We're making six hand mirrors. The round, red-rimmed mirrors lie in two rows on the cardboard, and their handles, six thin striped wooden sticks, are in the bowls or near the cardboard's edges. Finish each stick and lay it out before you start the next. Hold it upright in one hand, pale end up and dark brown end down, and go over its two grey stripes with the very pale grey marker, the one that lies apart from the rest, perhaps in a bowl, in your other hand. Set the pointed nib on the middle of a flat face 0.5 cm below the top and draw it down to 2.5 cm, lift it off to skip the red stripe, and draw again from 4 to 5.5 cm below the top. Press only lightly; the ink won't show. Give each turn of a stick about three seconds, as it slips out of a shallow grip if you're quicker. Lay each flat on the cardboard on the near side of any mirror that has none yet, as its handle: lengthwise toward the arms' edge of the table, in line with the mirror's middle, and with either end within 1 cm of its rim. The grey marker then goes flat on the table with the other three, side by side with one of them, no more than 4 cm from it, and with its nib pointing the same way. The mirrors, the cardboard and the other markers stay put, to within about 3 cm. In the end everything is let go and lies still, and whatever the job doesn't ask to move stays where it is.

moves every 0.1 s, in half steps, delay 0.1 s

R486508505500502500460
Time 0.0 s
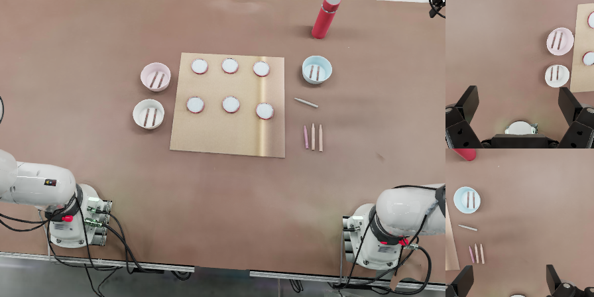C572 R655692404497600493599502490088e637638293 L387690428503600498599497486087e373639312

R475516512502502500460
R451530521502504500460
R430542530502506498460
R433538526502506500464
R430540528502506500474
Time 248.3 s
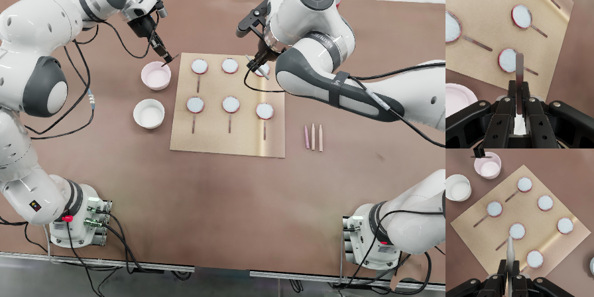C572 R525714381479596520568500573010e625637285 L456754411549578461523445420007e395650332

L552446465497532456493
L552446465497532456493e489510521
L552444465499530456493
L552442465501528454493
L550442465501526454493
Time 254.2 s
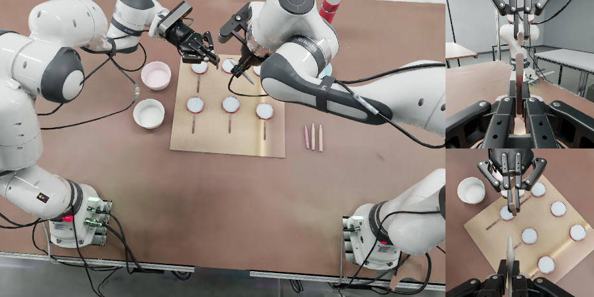C572 R513713376477596518565501576010e621638288 L497725391577500436436500423007e398661346

R462516532
R464514530
R466512528
R468512528
R468514530
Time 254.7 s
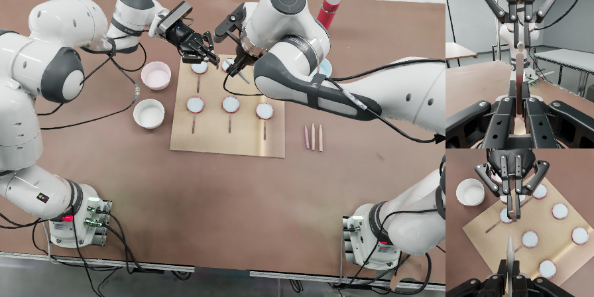C572 R511716379477596518564501576010e618639290 L497725391577500436436500423007e398661346

R468514530
R470512528
R474510526
R475508524
R477506521
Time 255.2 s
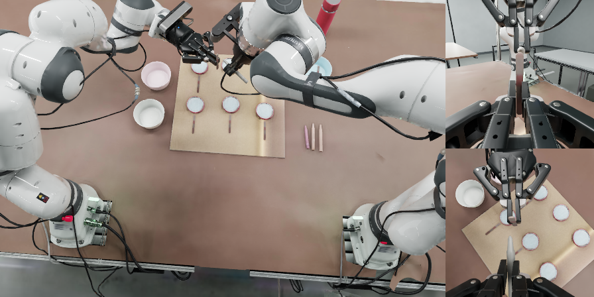C572 R509717380477596518564501577010e616640292 L497725391577500436436500423007e398661346

R479504521
R479504521
R481506519
R487506515
R493504508
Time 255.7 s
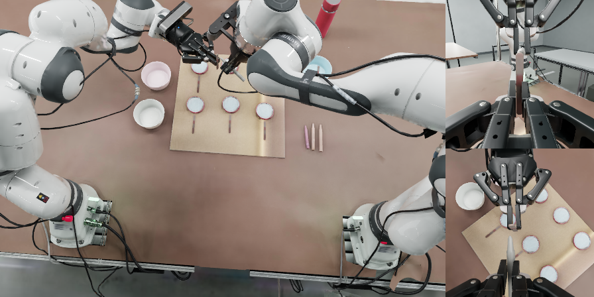C572 R507717382477596518564501577010e614640293 L497725391577500436436500423007e398661346

hold
R504496500
R506496498
R508498498
R508498496
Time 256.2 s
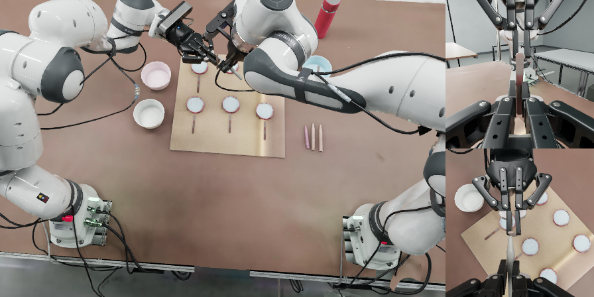C572 R505718383477596518564501577010e613641295 L497725391577500436436500423007e398661346

R506498496
R506498496
R506498494
R506498494
R506498494
R506500494
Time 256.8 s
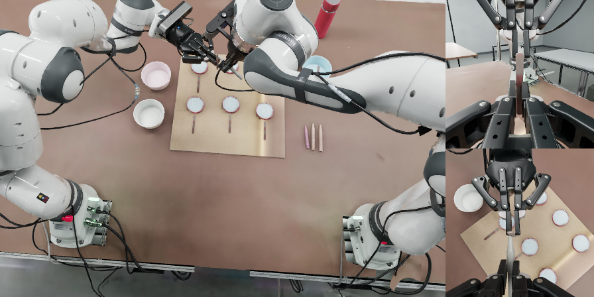C572 R505718383477595519564501577010e613641295 L497725391577500436436500423007e398661346

R506502494
R506502496
R504502498
hold
hold
